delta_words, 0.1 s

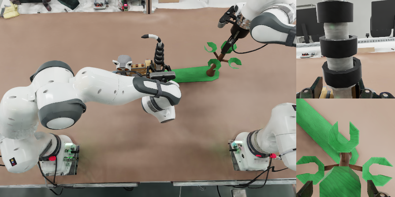R 399 756 556, -3 100 0, 63 2 78, 86. L 44 849 530, -9 16 98, 99 7 8, 57. Camera 1032, -1 94 35, 100 1 0

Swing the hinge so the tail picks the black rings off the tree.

R up 20 tipaway 0 open 1 L right 6 down 2 near 18 tipaway 0 close 1
